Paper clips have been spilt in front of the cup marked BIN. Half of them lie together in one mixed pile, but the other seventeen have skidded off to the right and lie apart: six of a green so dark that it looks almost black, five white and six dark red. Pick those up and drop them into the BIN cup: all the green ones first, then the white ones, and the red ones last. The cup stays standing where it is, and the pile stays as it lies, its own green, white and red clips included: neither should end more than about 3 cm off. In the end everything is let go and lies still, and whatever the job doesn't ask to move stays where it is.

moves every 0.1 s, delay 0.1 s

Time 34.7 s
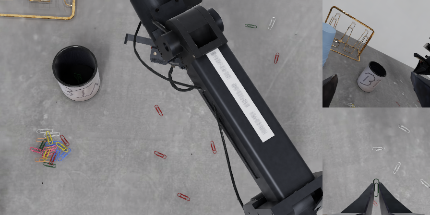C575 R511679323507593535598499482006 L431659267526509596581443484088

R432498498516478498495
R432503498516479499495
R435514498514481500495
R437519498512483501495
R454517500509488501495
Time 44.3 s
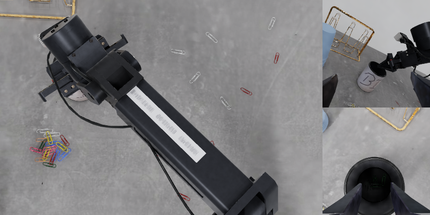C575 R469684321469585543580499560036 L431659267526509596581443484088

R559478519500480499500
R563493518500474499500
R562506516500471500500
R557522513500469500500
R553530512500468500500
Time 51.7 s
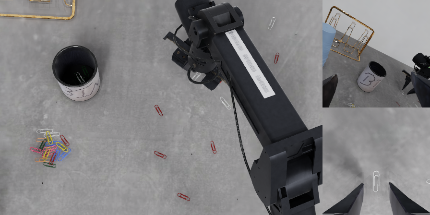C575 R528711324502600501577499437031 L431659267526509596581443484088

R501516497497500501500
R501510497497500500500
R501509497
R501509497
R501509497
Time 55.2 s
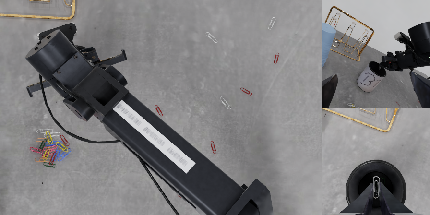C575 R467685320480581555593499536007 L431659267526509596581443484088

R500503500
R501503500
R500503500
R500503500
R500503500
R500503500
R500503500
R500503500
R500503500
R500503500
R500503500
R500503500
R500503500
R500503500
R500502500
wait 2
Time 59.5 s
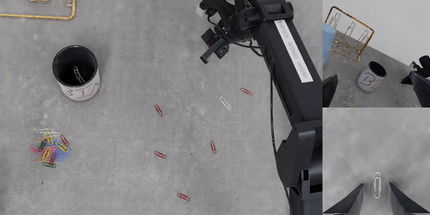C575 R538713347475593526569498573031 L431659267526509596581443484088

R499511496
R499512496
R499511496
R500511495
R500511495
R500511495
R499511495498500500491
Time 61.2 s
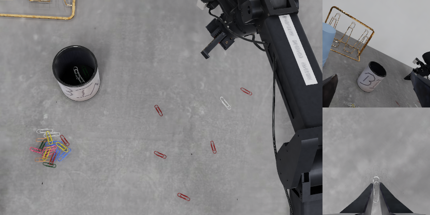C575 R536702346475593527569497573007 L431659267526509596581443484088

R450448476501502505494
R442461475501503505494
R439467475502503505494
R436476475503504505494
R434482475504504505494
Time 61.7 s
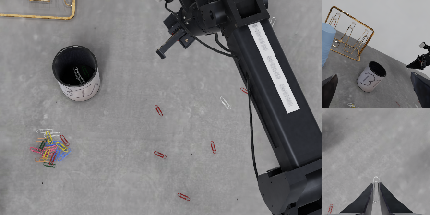C575 R511681336470590532570498572007 L431659267526509596581443484088

R433492476504504505494
R432499477504504505494
R435508478503504505494
R437516480503504505494
R455519486502503504494
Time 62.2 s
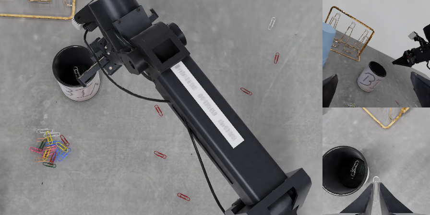C575 R479680324466586538572497570007 L431659267526509596581443484088

R471514492502503503494
R485506499502503502494
R491504501501502502494
R494503500
R496500500
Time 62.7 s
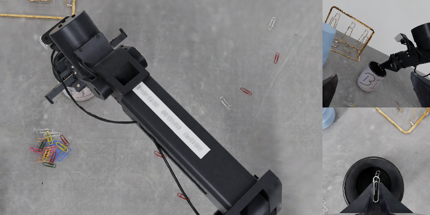C575 R468686320465585540573498568007 L431659267526509596581443484088

R498500500
R498500500
R498499500
R498499500
R498499500
R498499500
R498498500500501501525
R498496499500501501525
R514490497498501499519
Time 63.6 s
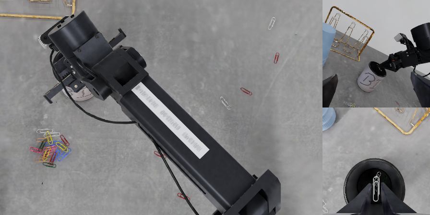C575 R468686320465584541574498568020 L431659267526509596581443484088

R530485495496501497500
R550479493494501496500
R561477492493501495500
R566485489490501493500
R567493487489501491500
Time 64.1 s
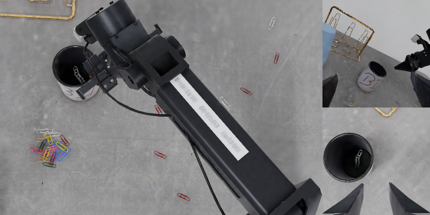C575 R487679319472589536576498565031 L431659267526509596581443484088

R567503485487500491500
R567508485487500491500
R566515486487500491500
R564521486488501491500
R559530486488501492500
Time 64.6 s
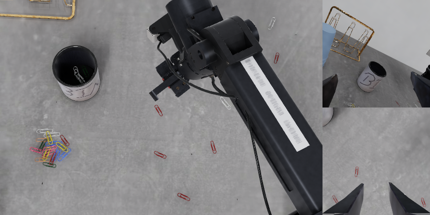C575 R519682314488598518578498563031 L431659267526509596581443484088

R556536488489500492500
R546544491491500494500
R536549494493500495500
R519545497495500497500
R509539499497500498500
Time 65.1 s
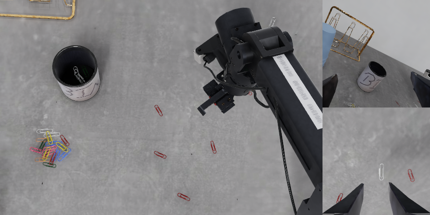C575 R542702309500600502579499561031 L431659267526509596581443484088

R501527500
R500521500
R500515500
R500512500
R499507500
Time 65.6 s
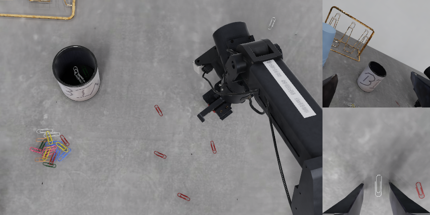C575 R544713309502600501579498562031 L431659267526509596581443484088

R499507500
R500506500
R500507500
R499507500
R499506500
R499506500
R499507500
R500506500500500500491
R499506500500500500491
R500506500500500500482
R502506500500501500484
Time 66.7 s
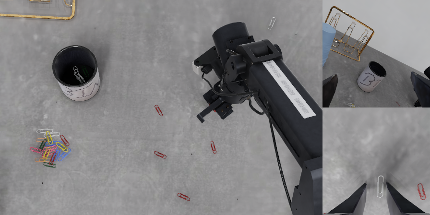C575 R543714309501600501578499563021 L431659267526509596581443484088

R502505500500501499487
R503505500500501499491
R503486500500501499493
R503467500501502500495
R489445500504504504495
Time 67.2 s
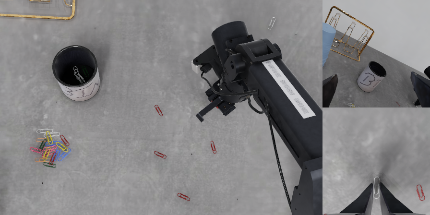C575 R543711310501600502578498563007 L431659267526509596581443484088

R476434500507505507494
R456440501509506509494
R445449502509507510494
R436462503510509510494
R434469505512510510494
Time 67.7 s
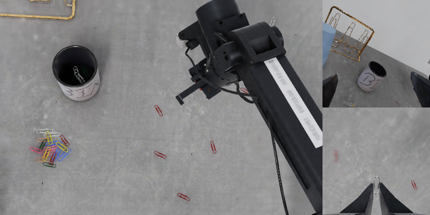C575 R527685313492598518582497557007 L431659267526509596581443484088

R431479508513510510494
R430485511514510510494
R429494512514510509494
R429500512515510508494
R432510512513509507494
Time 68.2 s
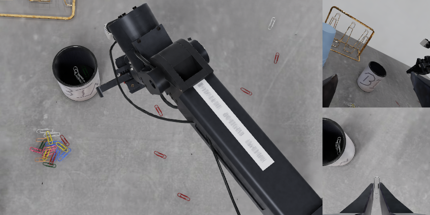C575 R493678316482590539589497546007 L431659267526509596581443484088

R435516513512509507494
R453515510509507505494
R470512507507505504494
R484505506504504503494
R489502507503503502494
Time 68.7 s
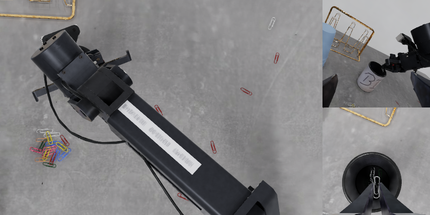C575 R470685318480583552592497539007 L431659267526509596581443484088

R495501504
R498501500
hold
hold
hold
R500498500500501500525
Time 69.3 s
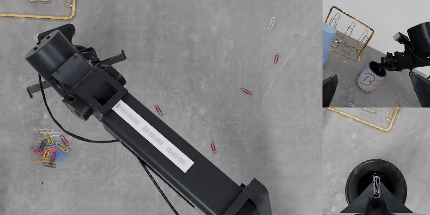C575 R467686320480581555593498537007 L431659267526509596581443484088

R500496500500501500525
R517490505499503500519
R533486510498505500500
R554481518498508500500
R565478523498510500500
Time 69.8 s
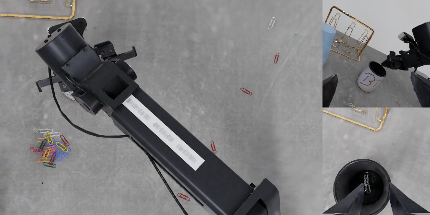C575 R475683323483582554595498533031 L431659267526509596581443484088

R569485523497512499500
R569491521496513499500
R568499520495514500500
R568502520495514500500
R568505520495515501500
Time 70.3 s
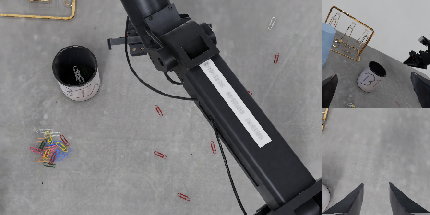C575 R508678335497585553599497511031 L431659267526509596581443484088

R569508520495516501500
R568513520495516501500
R566517520495516501500
R564523519494515502500
R563526519495515502500
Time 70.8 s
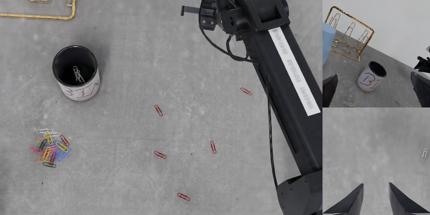C575 R542683345510588546599497484031 L431659267526509596581443484088

R560533518496514502500
R558538518496513502500
R546542516497510502500
R535545513498509502500
R517538508499505502500
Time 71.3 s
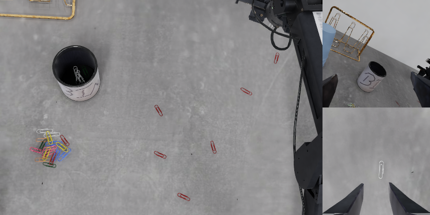C575 R570701354518591537593496463031 L431659267526509596581443484088

R506532505500503502500
R500522503
R499517503
R499514502
R499514501
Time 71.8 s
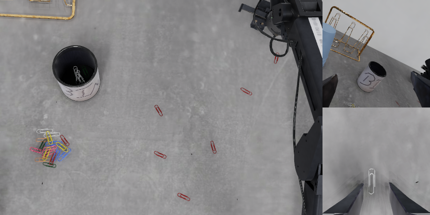C575 R573713355519592535591497459031 L431659267526509596581443484088

R499512499
R499511497
R499511495
R499511495497500501500
R499511495
R499512495497500501500
R499511495497499501500
R499511495497499501500
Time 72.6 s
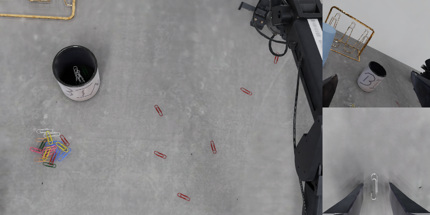C575 R573713357519590538591498459031 L431659267526509596581443484088

R498511494497499501500
R498511494497499501491
R499511494496499501491
R500511494496500501482
R501511493496500500485
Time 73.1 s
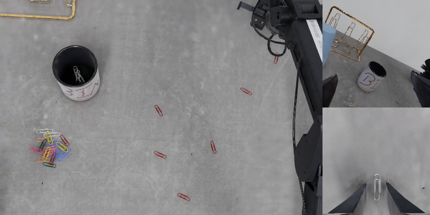C575 R572713357518590539591499459021 L431659267526509596581443484088

R501510493496500500487
R501511492495500500491
R502491492496499500493
R501472492496498500495
R484452489499494499495
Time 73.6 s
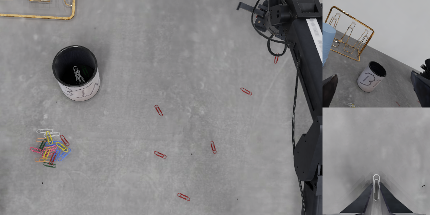C575 R572712356518591537591498460007 L431659267526509596581443484088

R467439487502490499494
R447445482503487499494
R439457479502485499494
R436468477502485499494
R436473476502485499494
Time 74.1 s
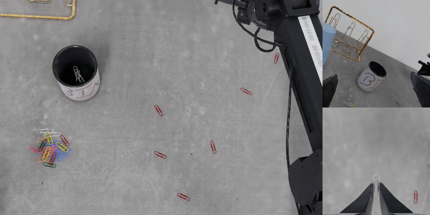C575 R555690350513590543596499473007 L431659267526509596581443484088

R434477476504484499494
R433480476504483499494
R432483478505483499494
R432486478505483500494
R431491478505484500494
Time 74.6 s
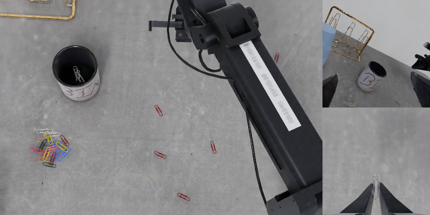C575 R520679338501587549600498502007 L431659267526509596581443484088

R431493478505484501494
R430498479505485501494
R430504479505486501494
R433512479504488500494
R435516479504489501494
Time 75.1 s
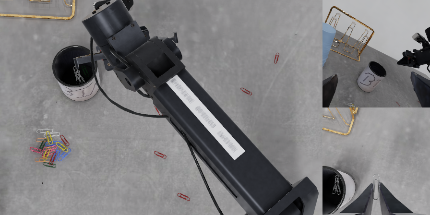C575 R486679326487583554596498527007 L431659267526509596581443484088

R453515486503492501494
R469512493502495501494
R484506499
R490504500
R494502499
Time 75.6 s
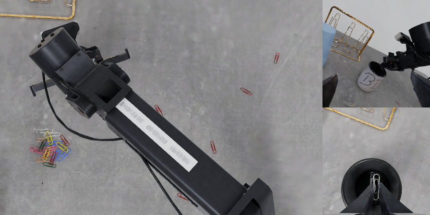C575 R469686320481582554593498537007 L431659267526509596581443484088

R497501500
R499499501
hold
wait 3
R500499501500500500523
R500497501500500500523
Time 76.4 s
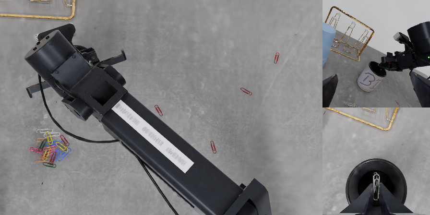C575 R467686320480582554593498537009 L431659267526509596581443484088

R513488495497499499518
R526480490493498497500
R545477483488496495500
R558480479484495493500
R562502474479493491500
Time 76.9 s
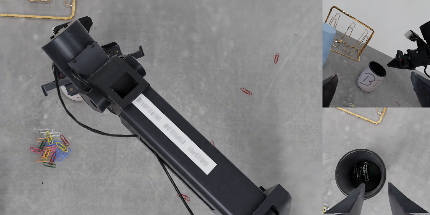C575 R478679317483587547593498538029 L431659267526509596581443484088

R561520472477492490500
R552540473476491489500
R544548476478491490500
R531554481481492491500
R522558486483493493500
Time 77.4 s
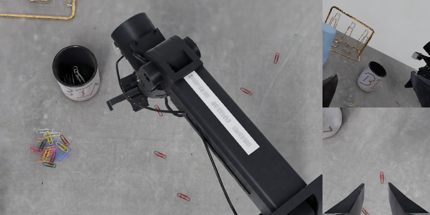C575 R504692308496599515589497546029 L431659267526509596581443484088

R510548491488495496500
R503538494493497498500
R499525497497498500500
R498519498
R498514498
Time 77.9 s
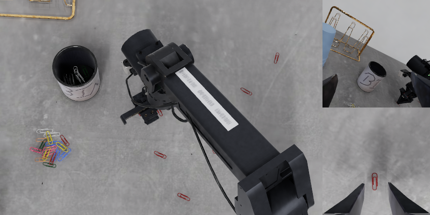C575 R509712305503600501586497551029 L431659267526509596581443484088

R498512498
R499509497
R499508497
R499508497
R499508497
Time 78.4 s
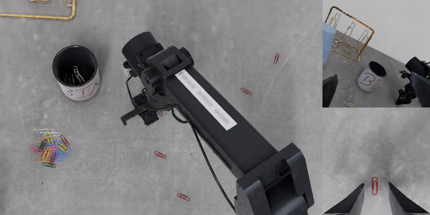C575 R509713305502600502586497552029 L431659267526509596581443484088

R499508497
R499508497
R498508497
R499508497
R499508497499499501491
R499508497499499500491
R499508498498500500483
R501507499499500499486
R503507499499500499488
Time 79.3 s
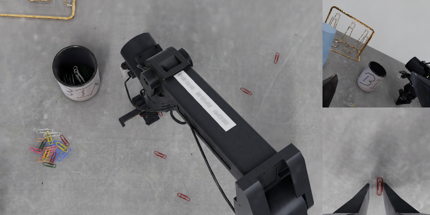C575 R507713304500600501585500552013 L431659267526509596581443484088

R505507500499500498492
R505488500501499499494
R505469500502498499495
R496445502507495503495
R487429504511492507495
